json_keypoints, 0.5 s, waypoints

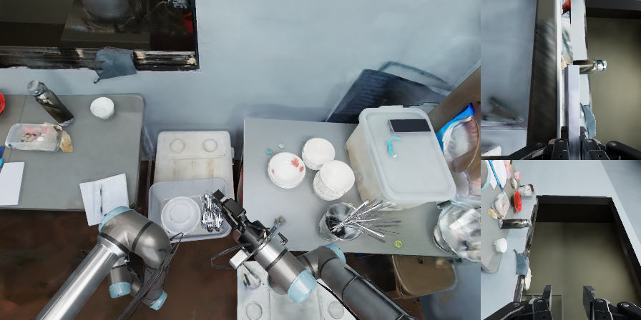R 436 -2 403, 76 65 0, 0 0 100, 39. L 541 459 -110, 96 27 7, -7 0 100, 13. Camera 173 8 1143, 45 -9 -89, -5 -100 8
{"right": {"points": [344.7, -80.7, 403.0, 435.8, -2.5, 373.3, 435.7, -2.4, 432.7]}, "left": {"points": [426.1, 427.0, -118.9, 540.1, 459.2, -94.0, 542.5, 459.2, -126.7]}}

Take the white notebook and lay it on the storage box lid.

{"right": {"points": [344.6, -80.7, 403.0, 435.6, -2.5, 373.5, 435.5, -2.4, 432.6]}, "left": {"points": [396.7, 358.4, 83.6, 516.7, 357.0, 93.7, 516.7, 357.0, 73.3]}}
